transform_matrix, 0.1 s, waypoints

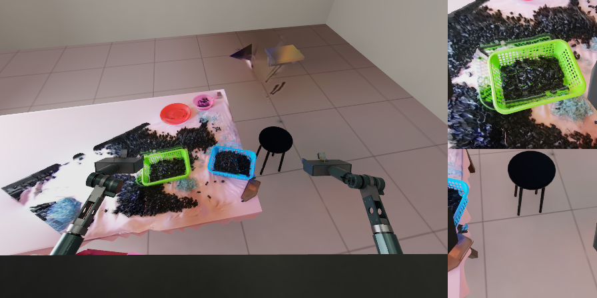R 593 -416 407, 72 0 -69, 2 -100 2, 80. L 601 415 420, 74 2 -68, 1 -100 -2, 80. Base. Camera 109 1 1160, 59 0 -80, 0 -100 0
right matrix: 0.695 0.017 0.719 0.593 0.027 -1.000 -0.002 -0.416 0.719 0.021 -0.695 0.407; gripper: 0.080
left matrix: 0.676 0.007 0.737 0.601 -0.013 -1.000 0.021 0.415 0.737 -0.024 -0.676 0.420; gripper: 0.080
base: 0.000 0.000 0.000

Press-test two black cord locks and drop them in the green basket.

left matrix: 0.675 0.006 0.738 0.602 -0.014 -1.000 0.021 0.415 0.738 -0.025 -0.675 0.419
base: 0.015 0.000 -0.010
